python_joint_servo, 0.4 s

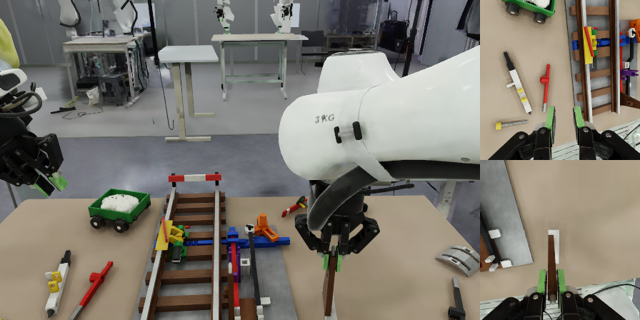R joints -16 -29 44 -140 21 116 23, 362 -183 141, 0 -1 -100, -12 -99 1, 11. L joints -34 -34 29 -139 -7 125 -4, 451 314 239, 20 -39 -90, 0 -92 40, 22. Camera -108 -34 557, 90 1 -43, 1 -100 -1
right.servo_j([-0.284, -0.503, 0.768, -2.440, 0.372, 2.027, 0.395])
right.gripper.move(0.011)
left.servo_j([-0.601, -0.597, 0.507, -2.433, -0.121, 2.174, -0.063])
left.gripper.move(0.022)

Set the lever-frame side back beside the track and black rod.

right.servo_j([-0.269, -0.413, 0.848, -2.361, 0.338, 2.045, 0.428])
right.gripper.move(0.000)
